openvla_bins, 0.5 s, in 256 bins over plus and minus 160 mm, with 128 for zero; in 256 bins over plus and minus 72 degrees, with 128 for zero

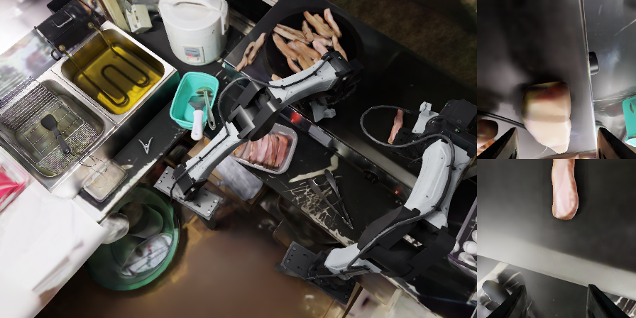R 454 -34 830, 12 -1 99, 93 34 -11, 41. L 189 -211 977, -31 -8 95, -80 57 -22, 53. Camera 1007, 0 -33 -94

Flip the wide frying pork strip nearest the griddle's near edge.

128 128 128 128 128 128 109 75 91 115 126 146 60 126
